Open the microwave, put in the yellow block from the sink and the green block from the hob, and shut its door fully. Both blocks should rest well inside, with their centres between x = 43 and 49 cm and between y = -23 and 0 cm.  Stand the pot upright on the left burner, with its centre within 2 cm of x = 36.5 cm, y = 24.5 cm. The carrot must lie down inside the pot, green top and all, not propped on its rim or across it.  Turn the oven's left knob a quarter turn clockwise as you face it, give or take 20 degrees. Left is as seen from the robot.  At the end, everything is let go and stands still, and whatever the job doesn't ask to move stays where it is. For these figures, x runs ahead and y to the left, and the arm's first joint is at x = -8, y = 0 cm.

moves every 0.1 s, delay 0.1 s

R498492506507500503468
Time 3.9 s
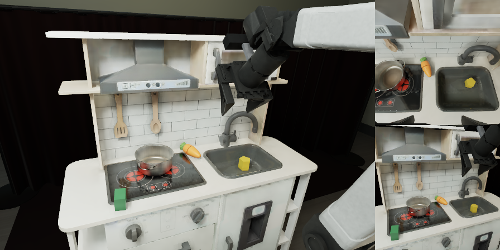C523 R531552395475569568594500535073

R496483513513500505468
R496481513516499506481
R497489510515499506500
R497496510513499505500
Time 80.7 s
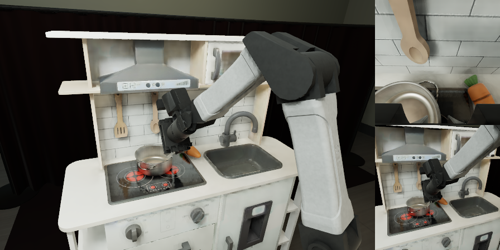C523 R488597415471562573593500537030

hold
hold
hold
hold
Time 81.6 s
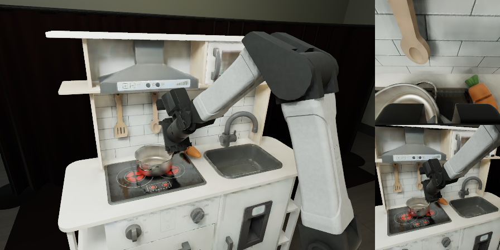C523 R488597415471562573593500537007

R501501499500500500494
R501501499500500500494
R494496492
R487491484
R480491478
R475490473
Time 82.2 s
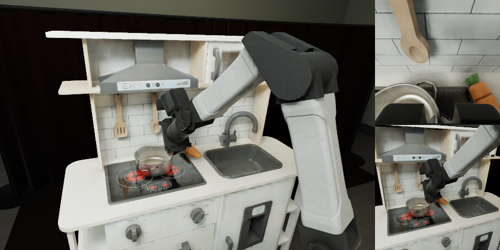C523 R487597414471563572593500536007

R476490474
R482490478
R489490485
R491492488
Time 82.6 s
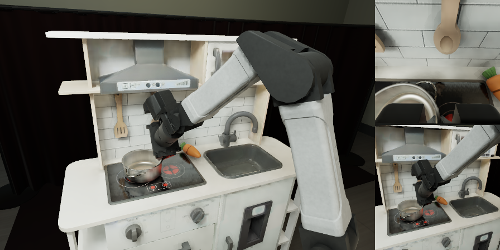C523 R480597406471563572593500538007

R492494489
R492495489
R492497489
R493498490
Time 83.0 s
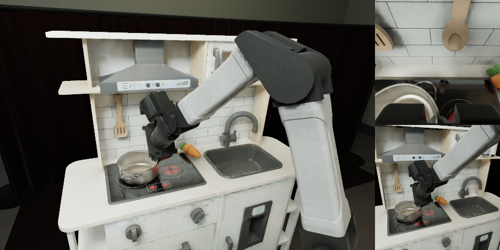C523 R477597404471563572593501537007

R494500490
R494501490
R496501492
R498501494
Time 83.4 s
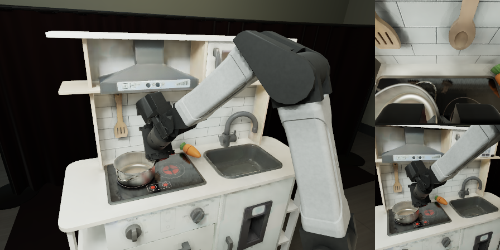C523 R476597402470562572593501537007

R500501495
R500501496
R500502496
R501502496
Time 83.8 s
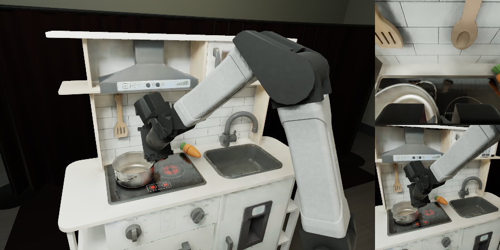C523 R475596402471562573593501537006

R502502497
R503503498
R503502498
R502502498
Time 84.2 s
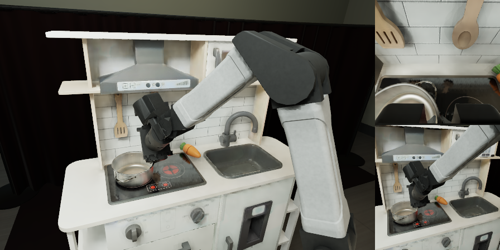C523 R475596401471561573593501537006

R502502498
R502502498
R502501498
R501501498
R501501498
hold
R501501499499499499521
R500501499499499499521
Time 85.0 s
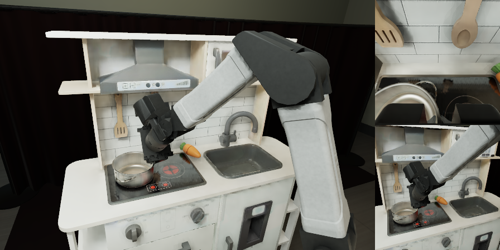C523 R475597401471562573593500536007

R500500500500499499519
R495494504
R494493504
R495493504
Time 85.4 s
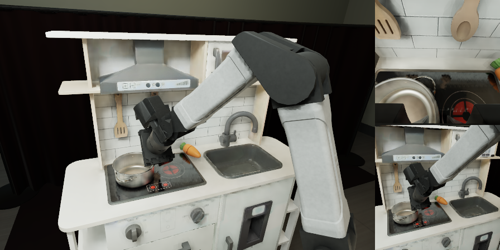C523 R477599400472564572593498537028

R495494504
R496494503
R496487503503500503500
R497479502505500503500
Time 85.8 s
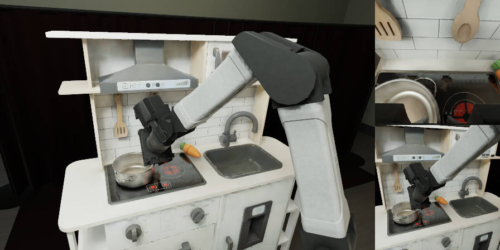C523 R476598400472563572593499537028

R499470498508500504500
R502462494510501505500
R507458490511502505500
R512462488511502503500
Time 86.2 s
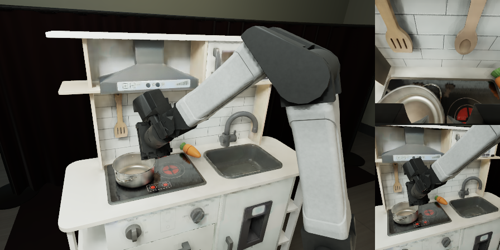C523 R474590399467556576592501539028

R527475495508500501500
R540485503505497499500
R535494505502497498500
R536504512499495497500
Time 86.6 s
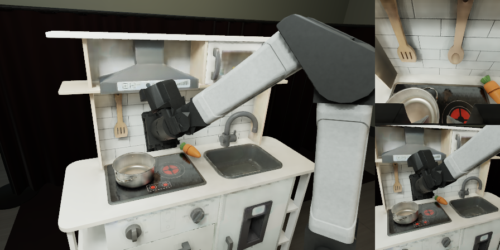C523 R480582398464548580591501541028

R533511513497492497500
R535515513496490497500
R534518514496489497500
R530519514495488497500
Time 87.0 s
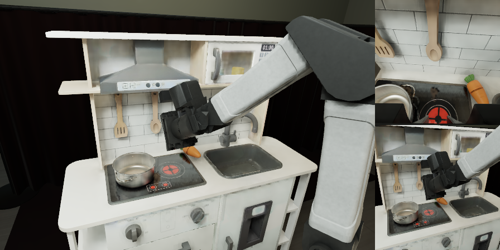C523 R491585404462551577589500545028

R528521513495488497500
R528526515494487497500
R528531515493487496500
R526533513493487496500
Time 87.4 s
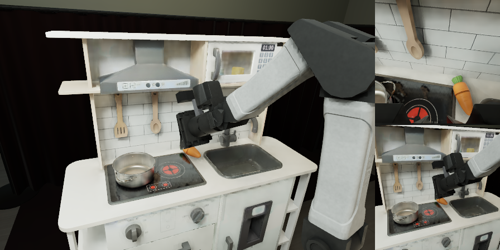C523 R501588411455554571585500553028

R516522509495490497500
R510510511498490499500
R509502514499491500500
R511500517500492500500
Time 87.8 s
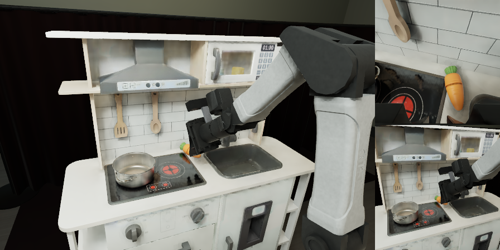C523 R507595414450558564580501561028

R511501515500493500500
R508503511499494500500
R507504509499495500500
R507504509499496500500
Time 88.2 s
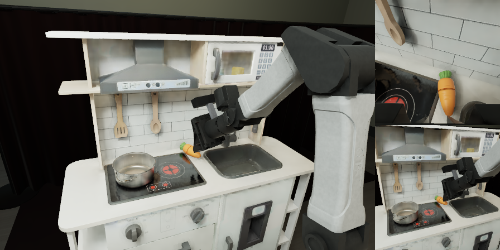C523 R510594418446557561575501566028

R508504510499497500500
R509504510499497500500
R508504509
R506504507
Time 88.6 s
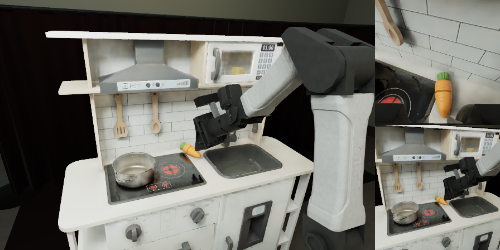C523 R511593420443557559573501569028

R504505505
R504505504
R505506504
R505506504
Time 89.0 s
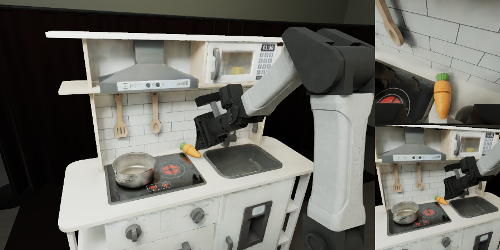C523 R511593421442556559572501570028

R505505503
R503502502
hold
hold
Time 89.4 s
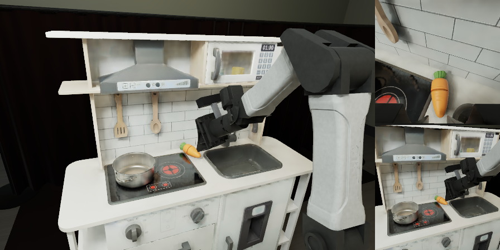C523 R513595421443558558572502569028

hold
hold
hold
R497503503500499500535
R495505507500499500535
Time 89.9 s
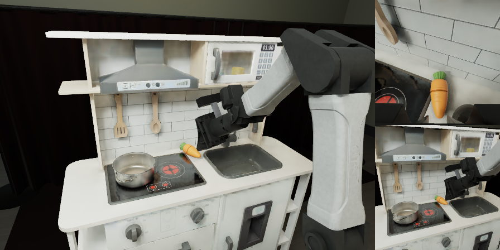C523 R513594422443557558572502569034

R492507509500498500522
R491506509
R490506509
R489505510
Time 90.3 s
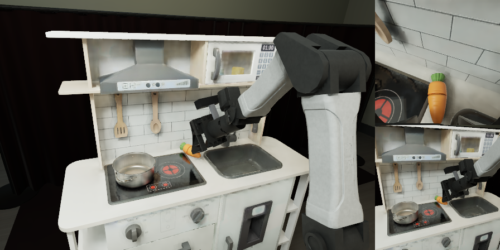C523 R511597425443558557572502570063

R487508512501498500500
R485509512
R485507509
R485506506
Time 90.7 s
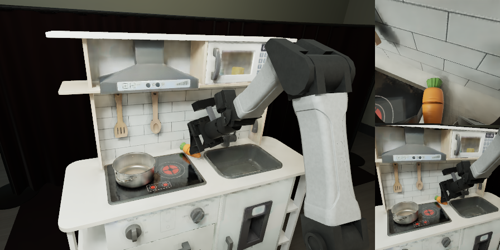C523 R509601429442559557571503570062

R486505506
R488504506
R489505505
R490504505
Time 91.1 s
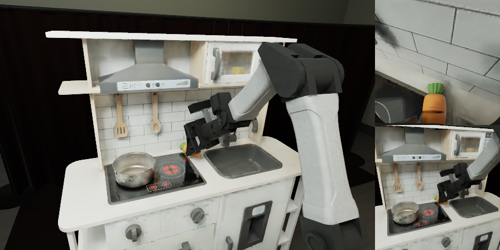C523 R507603431441559556570502571062

R490504505
R490504505
R491503504
R493502502
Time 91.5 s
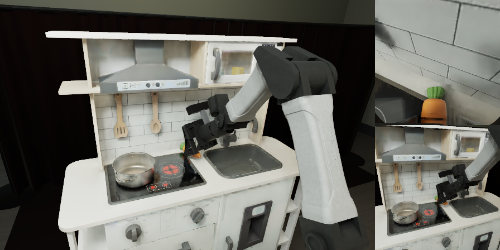C523 R505605432441558556570502571062

R494501500
R495501500
R495501500
R495501500
R496501499
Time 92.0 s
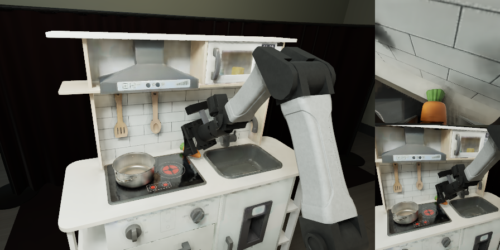C523 R504605433441558556570502571062

R497502499
R499502499
hold
hold
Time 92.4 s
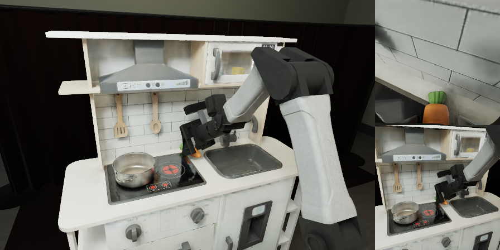C523 R504605433442558557571501571062

hold
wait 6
R500501499500500500460
R500501499500500500460
R501501499500500500460
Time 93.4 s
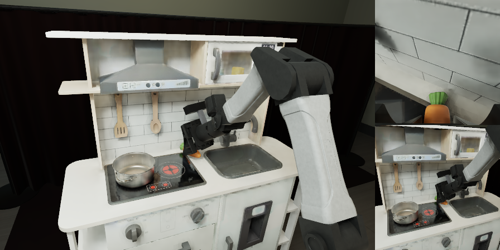C523 R503605433441557557570502571041

R503501499499500500467
R503501499499500500468
R503501500500500499468
R504493495501500501490
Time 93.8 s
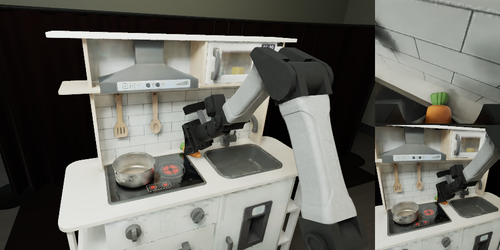C523 R503605433441557557570502571034

R506485491502500502490
R506478485503501503490
R505470481504501505490
R500467474508503507490
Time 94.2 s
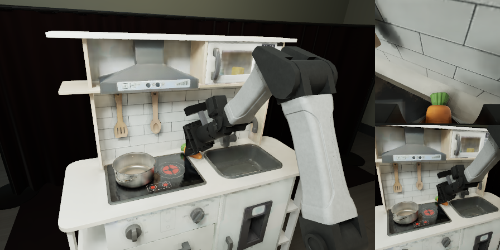C523 R504605429441557557570502571034

R493464468511506510490
R492467470510507509490
R483469469507507508490
R480469470505509506490
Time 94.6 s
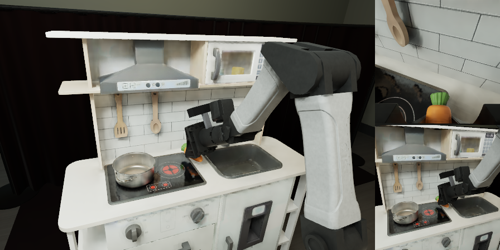C523 R503600420440548564573501568034

R481468473505509506490
R472458478503510504490
R465451481501512501490
R456444483500513500490
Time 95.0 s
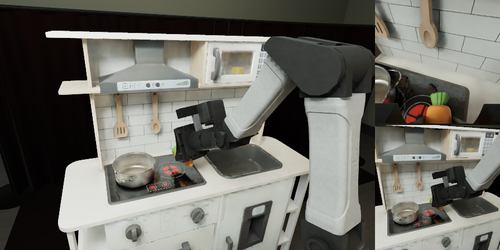C523 R495597408444550566577501564034

R449432492503514502490
R466437504506512506490
R470448505507511508490
R472463499505510506490
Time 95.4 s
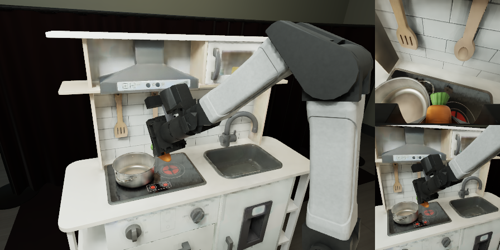C523 R480588402452555568581499559034

R467470496504508505490
R472476497504505505490
R479487499503505504490
R482493499502504503490
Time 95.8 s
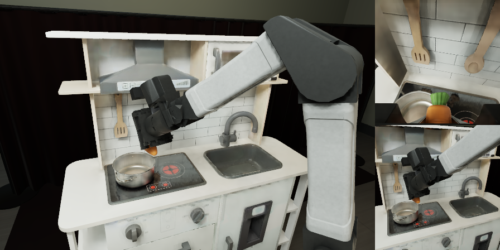C523 R472582399454552572584499554034

R481493499502504503490
R478490497503502504490
R481488499503502505490
R483487501503502505490
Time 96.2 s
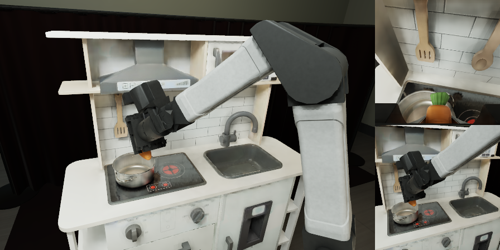C523 R468585398457552574586497552034

R484486502503502505490
R484486501503501505490
R483486500503501505490
R483486500502501505490
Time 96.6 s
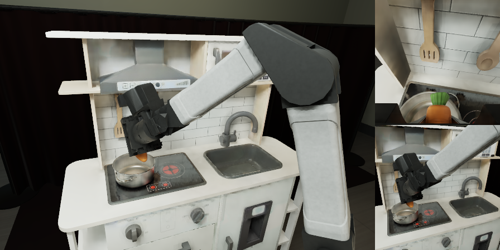C523 R465586397458552575586497550034

R486486501502501505490
R489485502502500505490
R491485503502500504490
R491485502502500504490
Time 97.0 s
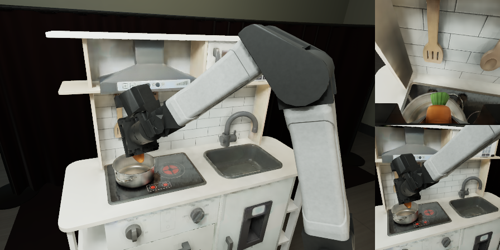C523 R464586397459551575587497550034

R491485502502500504490
R491486502502500504490
R493487502501500504490
R496492501
R498495500
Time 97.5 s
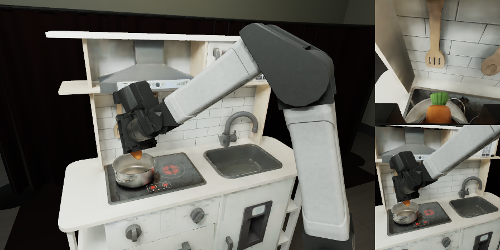C523 R462584397457549576587499549034

R499497499
R499497500
R499497500
R499497500
R499497499
R499498499
R499498499
R500498500
R500498500
R500498500
R500498500
R500498500
hold
R500498500
R500507500499500499490
R500517499498500498490
R500526499496500498490
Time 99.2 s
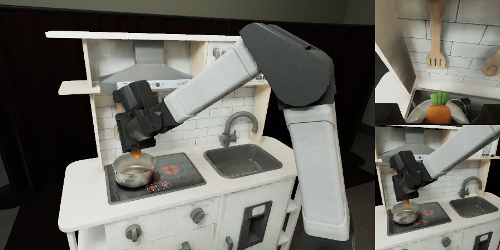C523 R461583397457549576587500550034

R500535498495500496490
R502544498489500493490
R503546498486500490490
R502538499486500492490
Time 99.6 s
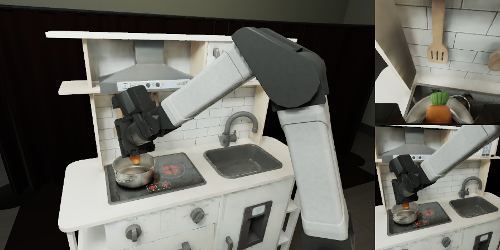C523 R461589396458555572586500550034

R500525501491500496490
R501522503492501496490
R504524503492501495490
R505527503491501494490
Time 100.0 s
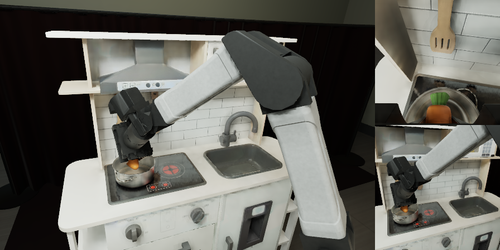C523 R460593395460563567586500551034

R506529502491501494490
R505528502491502494490
R505528502491502494490
R505524502493502495490
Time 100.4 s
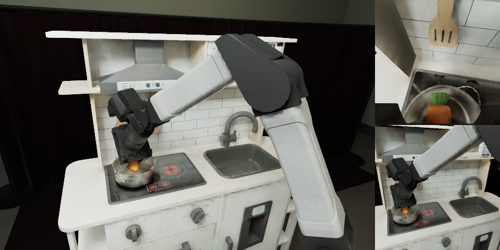C523 R460596395463569562586500551034

R505521502495501497490
R506519502497501497490
R506519502497501497490
R507519502497502497490
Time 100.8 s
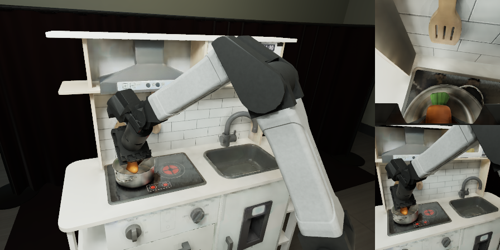C523 R459598395463571560586501551034

R507519503497502497490
R506516502498501497490
R504510501
R502504500
